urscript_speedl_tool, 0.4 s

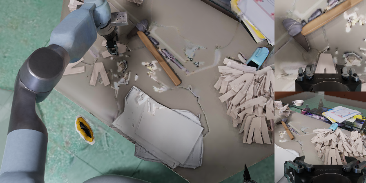R 374 1063 84, 1 59 81, 100 -2 1, 103. L -79 1291 560, 17 98 1, 3 0 -100, 62. Camera 1303, 0 96 28, 100 0 0

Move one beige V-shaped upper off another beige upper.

speedl(in_tool([0.000, 0.000, 0.000, 0.00, 0.00, 0.00]), a=5) # right
rq_move(0) # right
speedl(in_tool([-0.001, -0.003, 0.002, 0.00, 0.00, 0.00]), a=5) # left
rq_move(107) # left
